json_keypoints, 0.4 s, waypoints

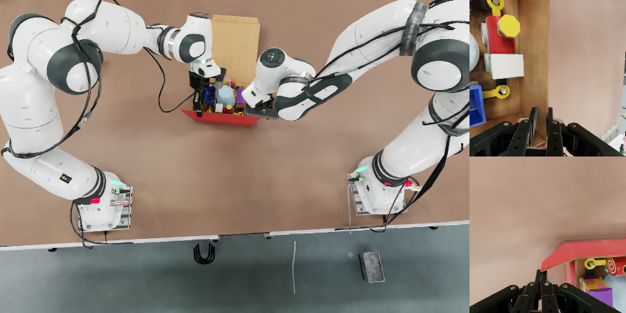R 266 -110 78, 2 0 -100, 21 98 1, 3. L 276 139 80, -57 10 -82, -80 15 57, 19. Camera -255 16 1139, 31 0 -95, -6 -100 -1
{"right": {"points": [264.2, -110.0, 197.6, 264.1, -120.9, 77.5, 268.9, -98.3, 77.7]}, "left": {"points": [344.1, 126.1, 178.1, 260.8, 141.4, 91.0, 291.8, 135.7, 68.8]}}

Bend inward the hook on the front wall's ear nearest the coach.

{"right": {"points": [275.3, -97.3, 196.6, 276.1, -106.8, 76.6, 273.2, -87.0, 76.6]}, "left": {"points": [344.5, 129.0, 177.2, 261.7, 144.7, 89.7, 292.0, 139.3, 68.2]}}
